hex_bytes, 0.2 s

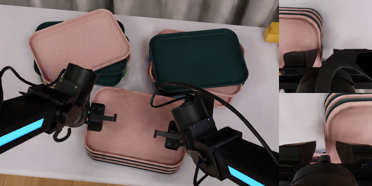R 139 822 295, 1 89 45, -98 -8 18, 38. L -105 823 343, 9 94 33, -99 4 16, 38. Camera 898, 3 90 44, 100 -3 0

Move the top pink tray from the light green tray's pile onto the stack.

7457E07407F781B7E18637847C27317F480C7E286F
